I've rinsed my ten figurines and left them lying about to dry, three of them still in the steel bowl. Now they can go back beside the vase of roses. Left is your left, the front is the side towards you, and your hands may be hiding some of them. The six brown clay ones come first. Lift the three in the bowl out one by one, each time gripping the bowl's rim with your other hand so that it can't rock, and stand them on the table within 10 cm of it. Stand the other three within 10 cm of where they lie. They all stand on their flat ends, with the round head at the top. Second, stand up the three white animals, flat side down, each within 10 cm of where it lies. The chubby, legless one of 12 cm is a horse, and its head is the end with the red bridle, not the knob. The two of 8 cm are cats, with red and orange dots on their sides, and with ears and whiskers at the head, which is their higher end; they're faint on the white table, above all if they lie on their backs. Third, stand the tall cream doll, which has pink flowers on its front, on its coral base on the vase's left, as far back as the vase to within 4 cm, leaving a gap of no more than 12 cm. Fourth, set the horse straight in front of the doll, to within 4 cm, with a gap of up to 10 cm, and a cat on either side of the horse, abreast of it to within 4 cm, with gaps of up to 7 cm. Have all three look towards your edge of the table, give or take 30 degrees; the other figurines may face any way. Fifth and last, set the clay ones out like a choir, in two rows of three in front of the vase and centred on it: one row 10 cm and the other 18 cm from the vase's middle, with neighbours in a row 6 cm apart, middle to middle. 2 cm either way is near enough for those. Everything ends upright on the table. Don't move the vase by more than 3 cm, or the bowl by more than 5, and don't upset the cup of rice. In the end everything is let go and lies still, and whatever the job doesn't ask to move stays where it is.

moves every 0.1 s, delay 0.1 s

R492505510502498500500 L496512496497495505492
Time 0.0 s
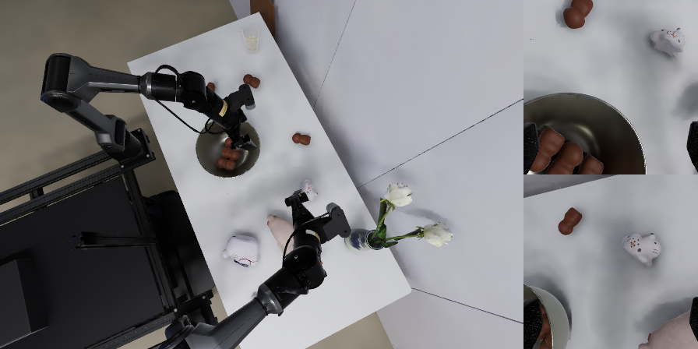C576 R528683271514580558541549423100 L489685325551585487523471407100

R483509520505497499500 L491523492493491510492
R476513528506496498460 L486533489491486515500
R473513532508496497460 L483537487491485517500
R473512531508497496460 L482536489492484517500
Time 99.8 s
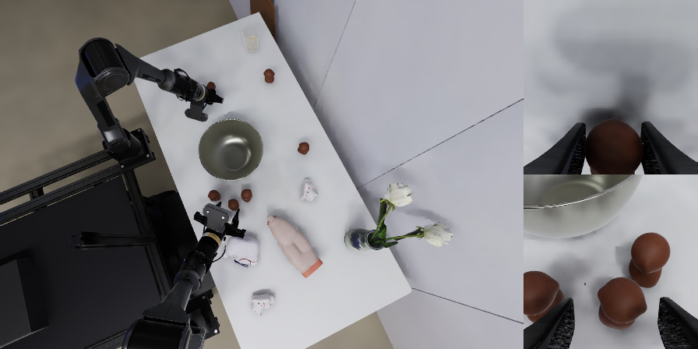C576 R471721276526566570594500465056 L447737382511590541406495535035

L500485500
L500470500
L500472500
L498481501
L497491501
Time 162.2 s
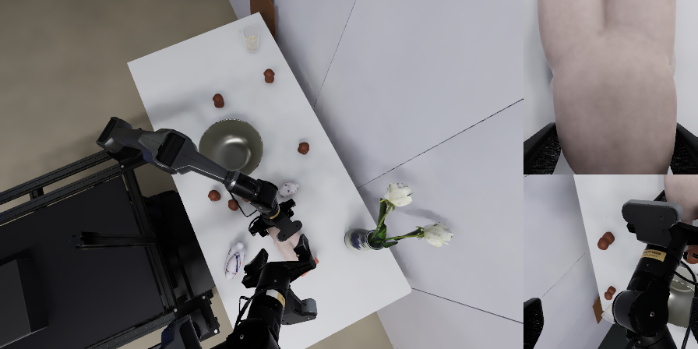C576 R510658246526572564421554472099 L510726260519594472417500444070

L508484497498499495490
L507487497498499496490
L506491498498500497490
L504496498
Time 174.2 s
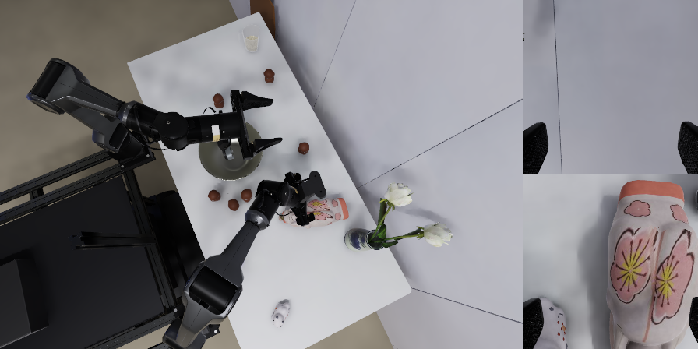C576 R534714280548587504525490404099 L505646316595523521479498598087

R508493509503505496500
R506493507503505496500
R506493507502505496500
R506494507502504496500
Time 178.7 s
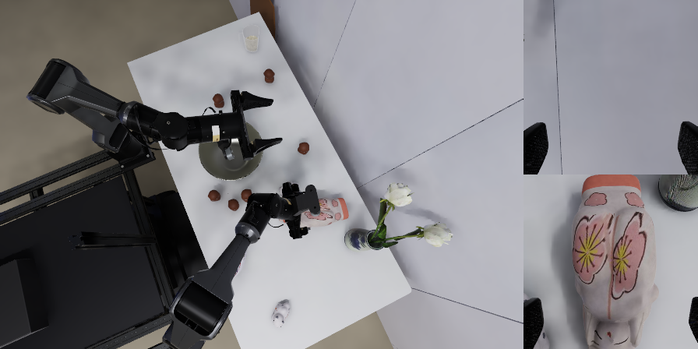C576 R530711271552585502515493401099 L505646316595523521479498598087

hold
R507510499500500498500
R514520499501499496500
R515524499501499496500
R512526499500499497500
R508522500
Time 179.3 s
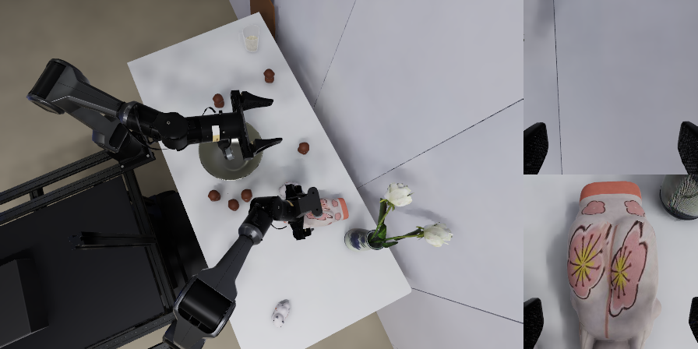C576 R534715270556583504516494401099 L505646316595523521479498598087

R507519501500499499500
R507518500
R507518500
R507518500
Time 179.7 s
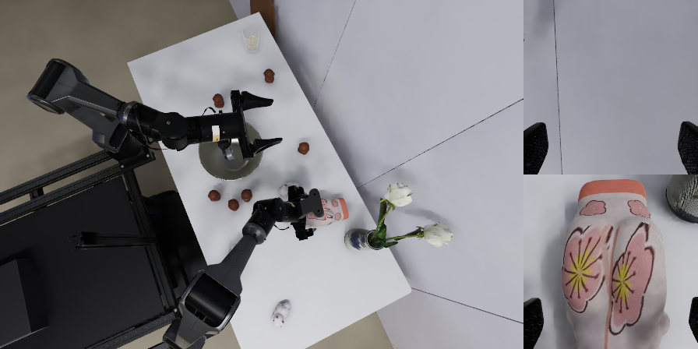C576 R536720271557582505517495402099 L505646316595523521479498598087

R507518500
R508517501
R509515502
R510514503
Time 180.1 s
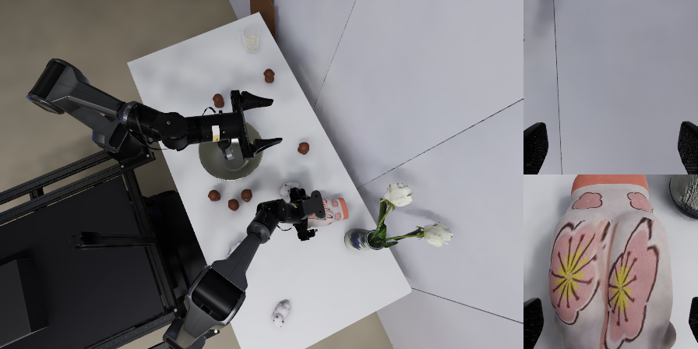C576 R538724270557582504517494402099 L505646316595523521479498598087

R510514503
R509515502
R509515502
R508513502
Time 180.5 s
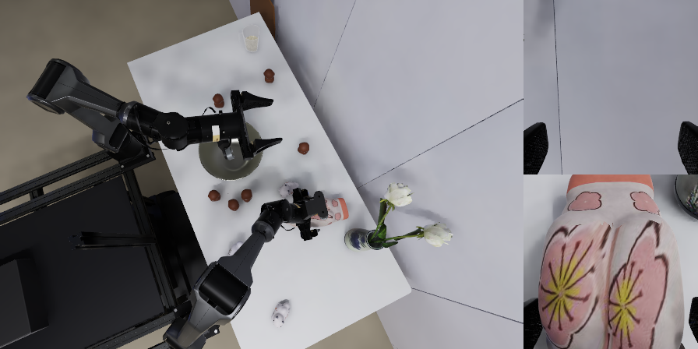C576 R541728270557582505517494402099 L505646316595523521479498598087

R508512502
R505509502
R503506502
R502504502
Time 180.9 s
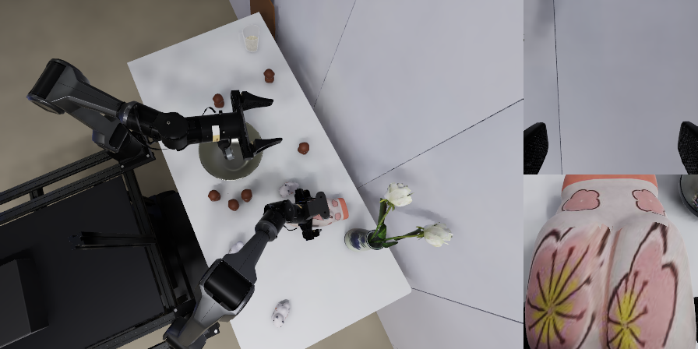C576 R543731270556582505517494402099 L505646316595523521479498598087

R502503502
R502503502
R501504501500500501460
R501503500500500501460
R500502500500500500460
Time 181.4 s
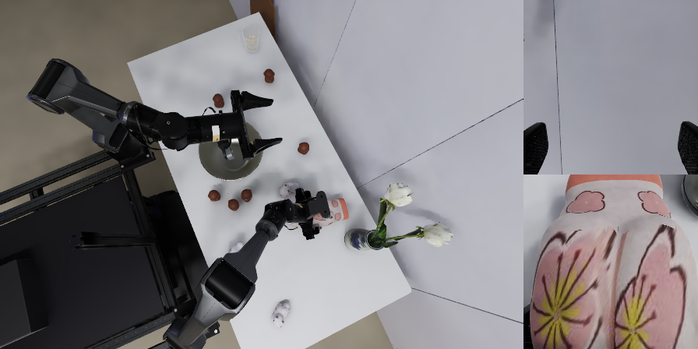C576 R543731271557582505517494402089 L505646316595523521479498598087

R500502500500500500460
R500502499500500500460
R500487499
R500472500
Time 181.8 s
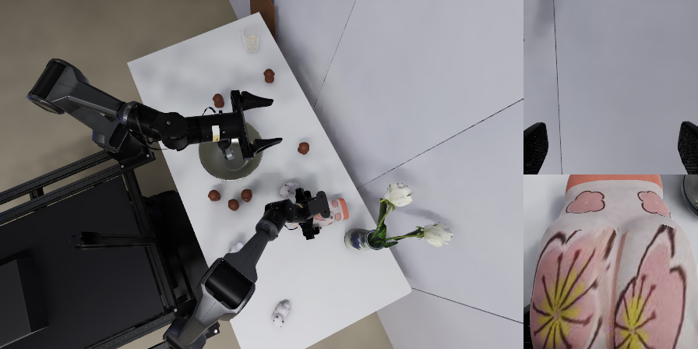C576 R543731271557582505517494402089 L505646316595523521479498598087

R500474499
R500476500
R502478502
R503478502501500497490
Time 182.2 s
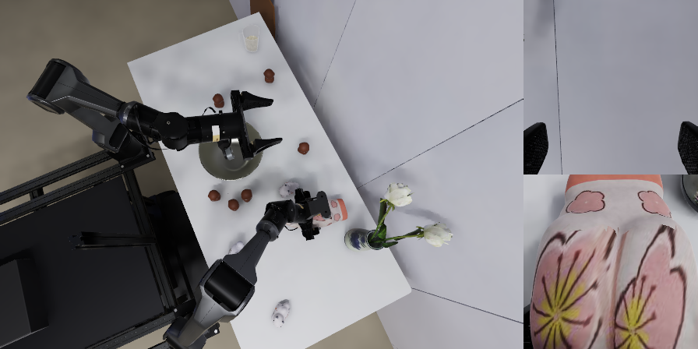C576 R542731270554584504518494402089 L505646316595523521479498598087

R503478503502500497490
R504480503502500497490
R504484504502500497490
R503491503
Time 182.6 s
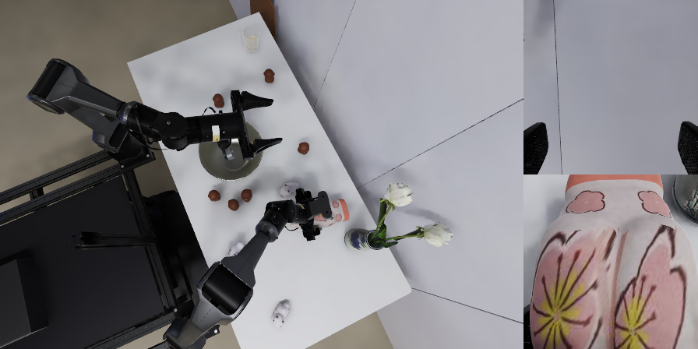C576 R543727270555583504517494402089 L505646316595523521479498598087

R501497501
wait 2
R498497503506505502490
R497494506512510505490
R496491508517514507490
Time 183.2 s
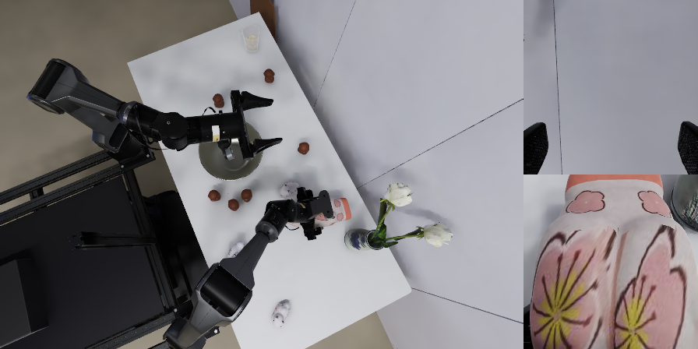C576 R543725271555583505515496401089 L505646316595523521479498598087

R496489511519516508490
R497488511520516508490
R498487511521516508490
R498487512521516508490
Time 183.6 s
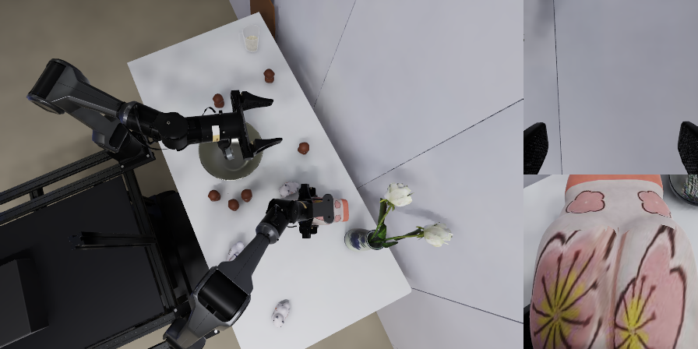C576 R541722273550586510498513401089 L505646316595523521479498598087

R499487514521516508490
R499486515522516508490
R499485516522516508490
R500484516522516508490
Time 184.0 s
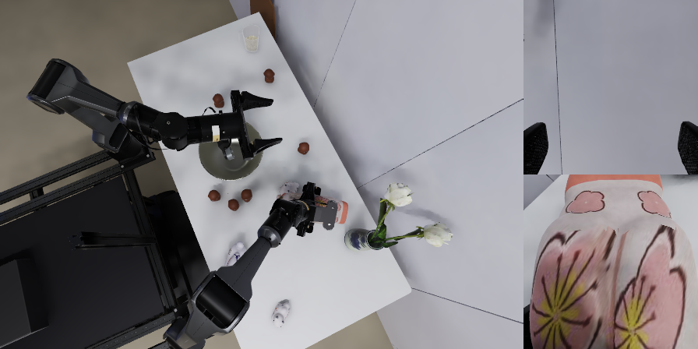C576 R540719275545588517478529407089 L505646316595523521479498598087

R501484516522516508490
R502483516522516508490
R502483516522516508490
R503483516522516508490
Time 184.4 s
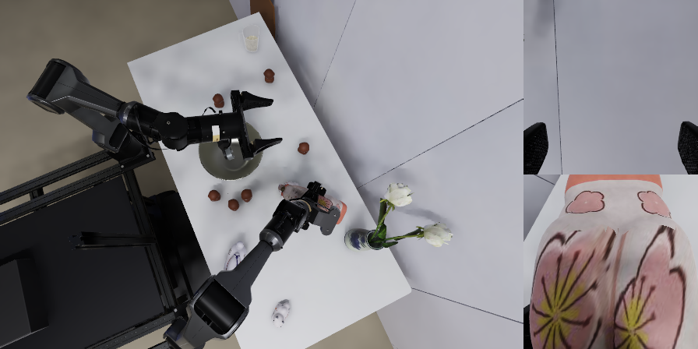C576 R539715277541588525458542420089 L505646316595523521479498598087

R503483516522517508490
R504483515522517509490
R505483514522517509490
R506484512521517509490
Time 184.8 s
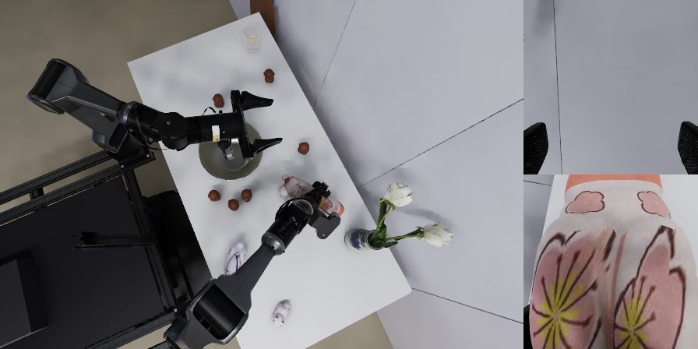C576 R538713280536587533439549437089 L505646316595523521479498598087

R507485512521518509490
R508486511521519510490
R508487512521519510490
R510487512520519509490
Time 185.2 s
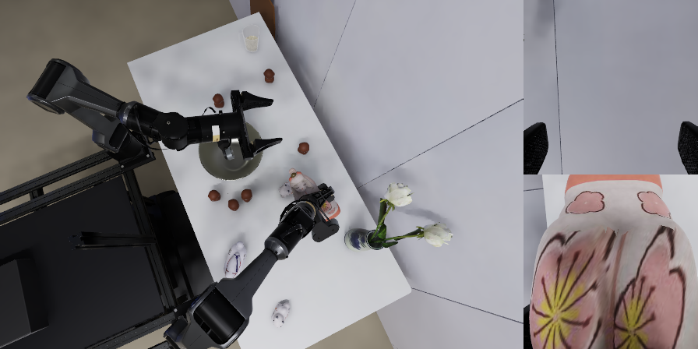C576 R538711281533586539425549456089 L505646316595523521479498598087

R511487512520519509490
R513486511520519509490
R515486511520520509490
R517487512520520509490
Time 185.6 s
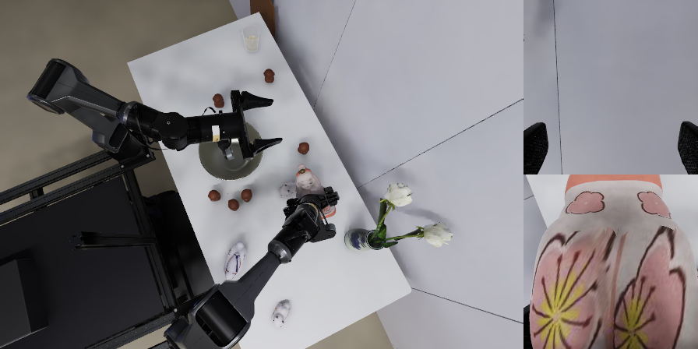C576 R539709283531583546412543481089 L505646316595523521479498598087

R518488512520521509490
R520490512520521509490
R522494511520521509490
R524497510519521509490
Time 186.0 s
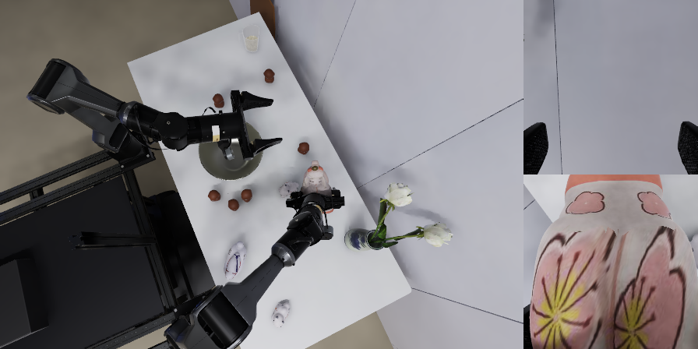C576 R541707285532578554406534506089 L505646316595523521479498598087

R526498508519522509490
R527498507518522510490
R529498506518523510490
R530499504518523509490
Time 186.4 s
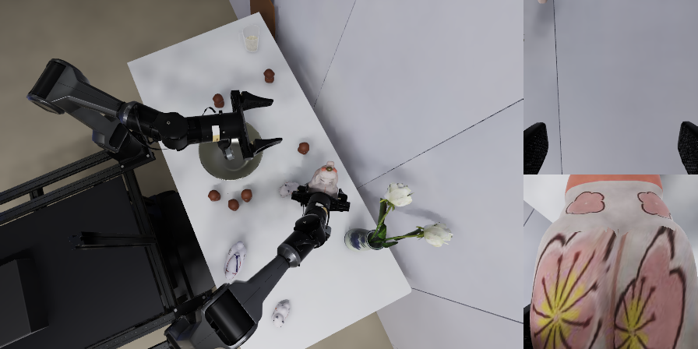C576 R546707287534573559406520528089 L505646316595523521479498598087

R530501503518523509490
R526506501515520507490
R522509500512516505490
R519510499508512503490
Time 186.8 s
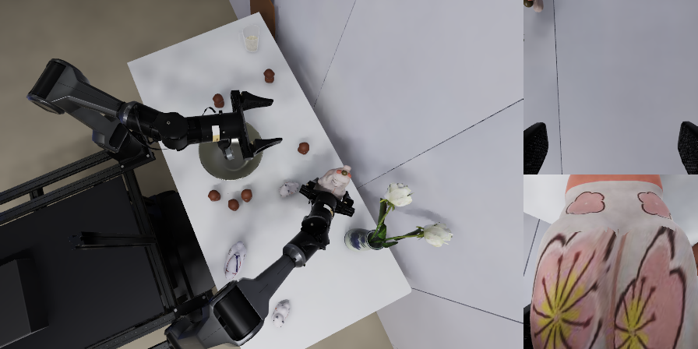C576 R552709289539568562412506548089 L505646316595523521479498598087

R516511498506510502490
R512508498504508501490
R511508497503506500490
R509509497502506500490
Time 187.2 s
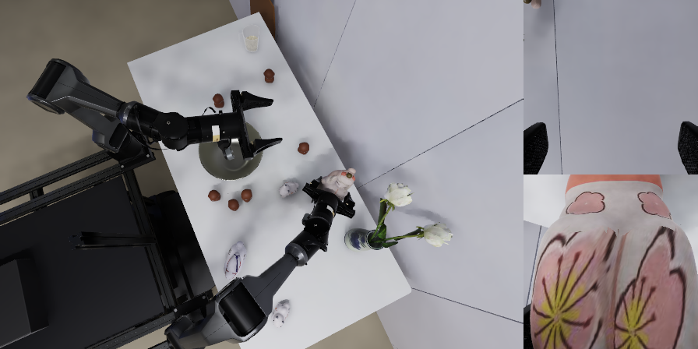C576 R554711289541566563415501553089 L505646316595523521479498598087

R508511496501505500490
R508514496501505501490
R507512496501505501490
R507508496501505501490
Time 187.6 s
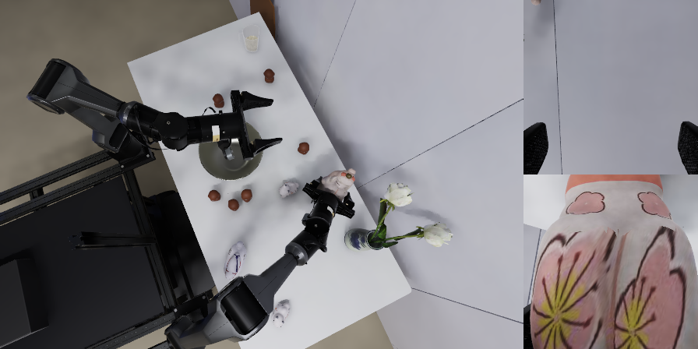C576 R554713289541565564416501554089 L505646316595523521479498598087

R508505496501505500490
R508504496501505500490
R508504496501505500490
R508504496501505500490
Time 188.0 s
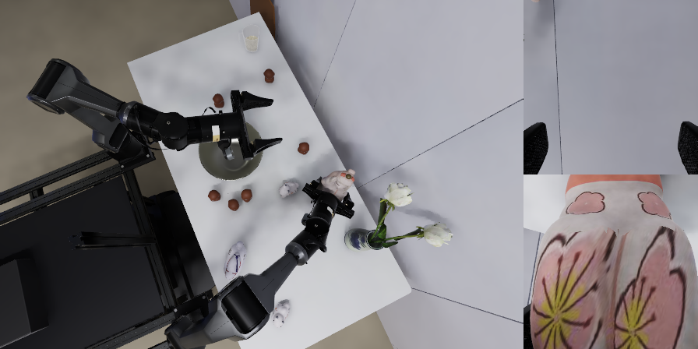C576 R554714289541565563416501554089 L505646316595523521479498598087

R506504496501504500490
R504503497
R502502498
R500501500
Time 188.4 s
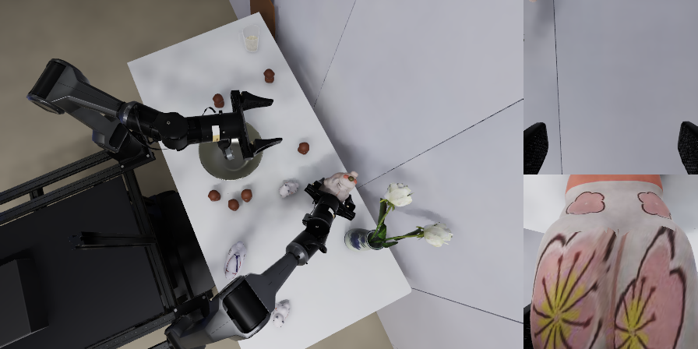C576 R556714288544565562418500557089 L505646316595523521479498598087

hold
hold
R499501500499500500514
R499501500499500500511
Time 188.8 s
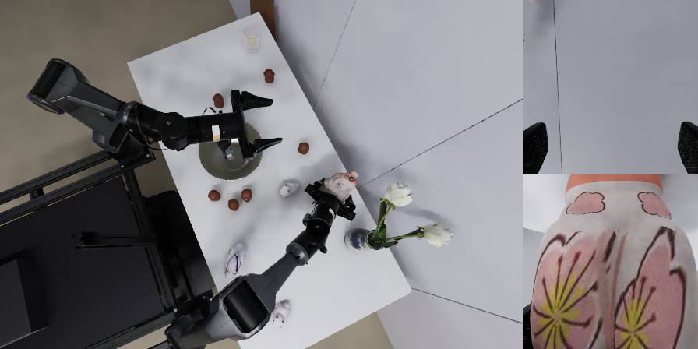C576 R556714288544565562418500558089 L505646316595523521479498598087

R499500500500500501510
R497504500
R495508500
R495508500
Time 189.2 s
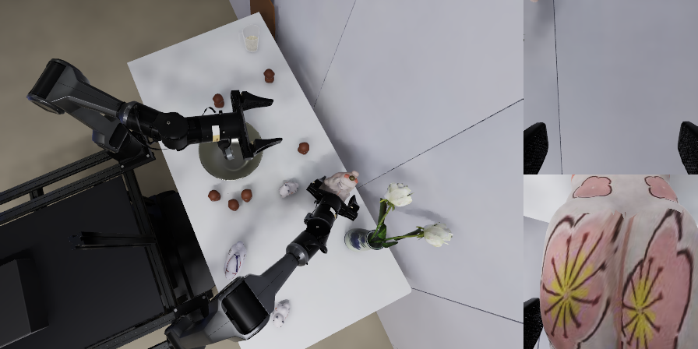C576 R557712288546563562419501559099 L505646316595523521479498598087

R495508500
R489497490
R483485479
R475471467
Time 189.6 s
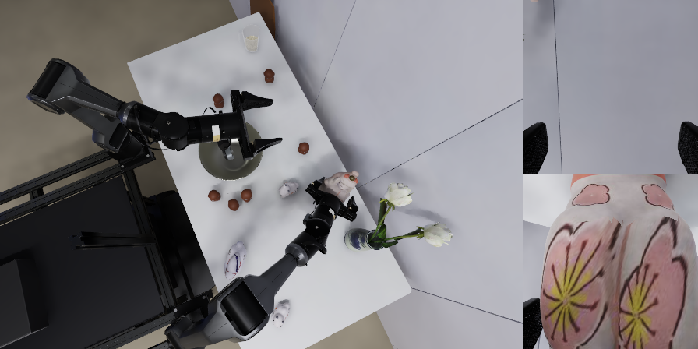C576 R556712287545564562419501559099 L505646316595523521479498598087

R472460460
R481471471
R490485485
R496497495
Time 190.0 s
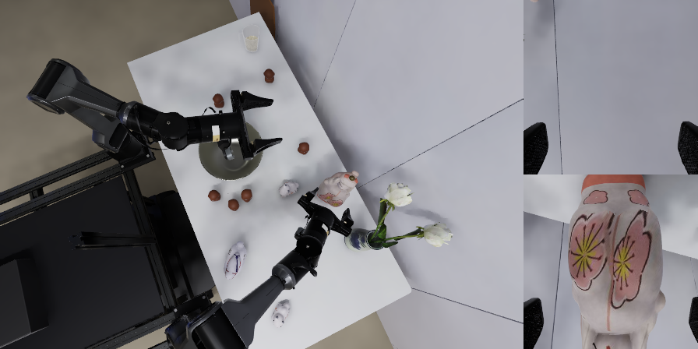C576 R549701277545564562419500559099 L505646316595523521479498598087

R497502498
R498501498
R499500498
hold
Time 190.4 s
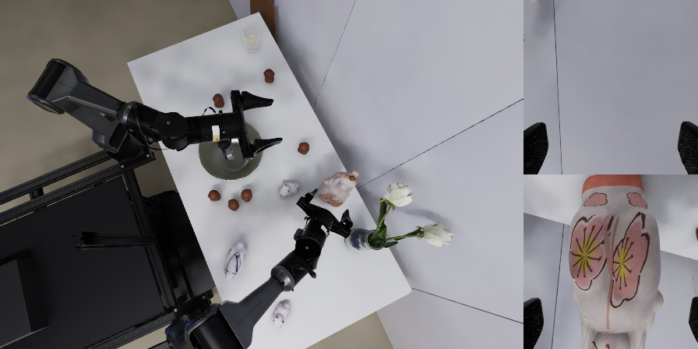C576 R548701276545564562419500559099 L505646316595523521479498598087

hold
hold
hold
hold
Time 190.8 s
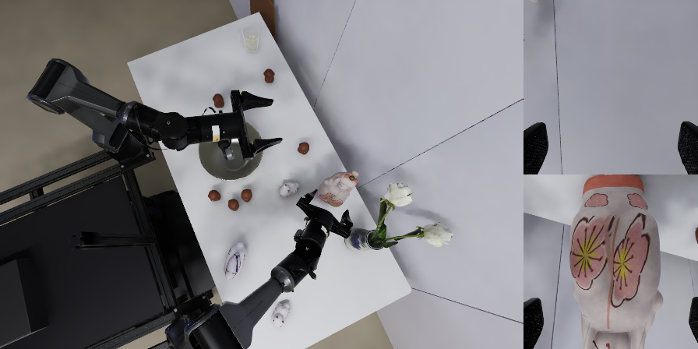C576 R548701276545564562419500558099 L505646316595523521479498598087

R495503493495494497500
R490506486490489494500
R486509480487484492463
R484510478485482491463
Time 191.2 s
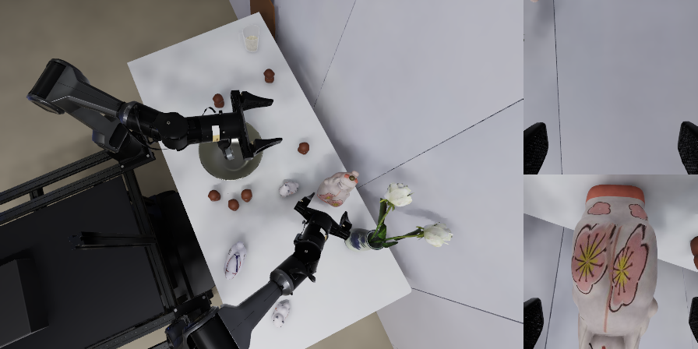C576 R546702273542566562415506552092 L505646316595523521479498598087

R483510478486482491476
R483510478486481491494
R483511477486481491500
R483511476486481491500
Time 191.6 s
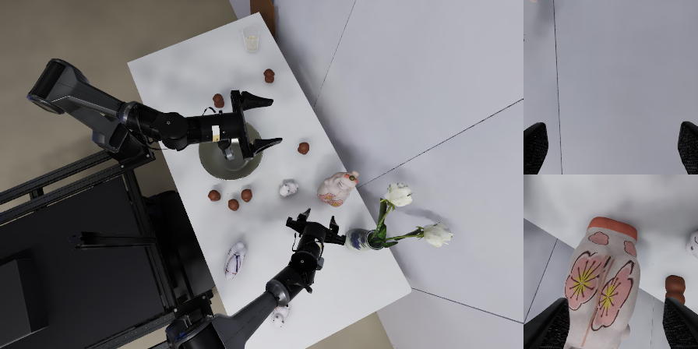C576 R540705266536572559407521532063 L505646316595523521479498598087

R482511476486480492500
R482510476486480492500
R481510475487480492500
R481510474487479492500
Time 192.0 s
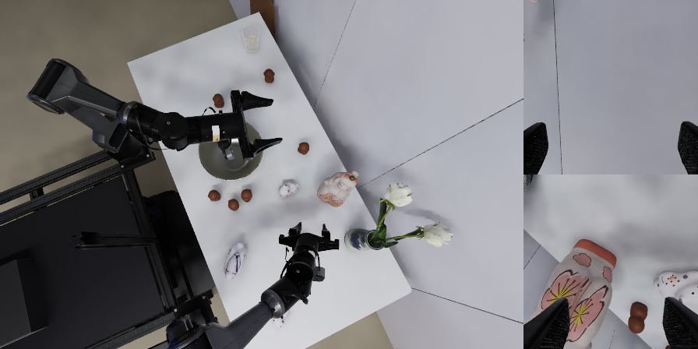C576 R534707258530577556405532507063 L505646316595523521479498598087

R481510474487479493500
R482510474488479493500
R481510473488479494500
R481510472488479494500
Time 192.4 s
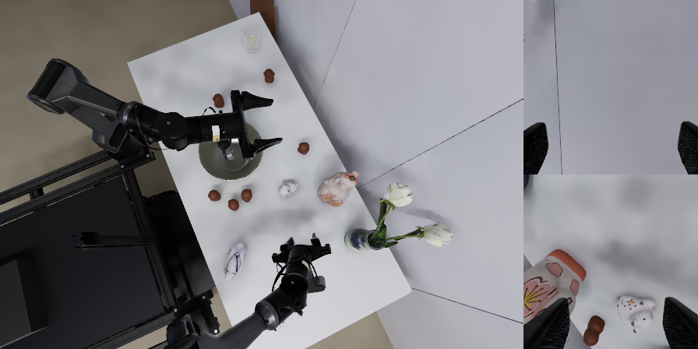C576 R528710249523582552409538481063 L505646316595523521479498598087

R481509472488478494500
R481509471488478494500
R482508471489477494500
R482508470489478494500
